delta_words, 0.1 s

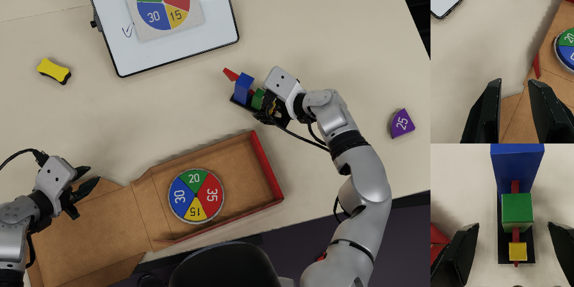R 105 890 378, -63 70 35, 50 2 87, 66. L -232 809 198, 56 57 60, 74 -2 -67, 23. Camera 929, 0 95 31, 100 0 0

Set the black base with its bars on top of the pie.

R down 14 away 3 tipaway 1 ccw 1 tipright 1 open 1 L right 0 tipaway 0 open 1
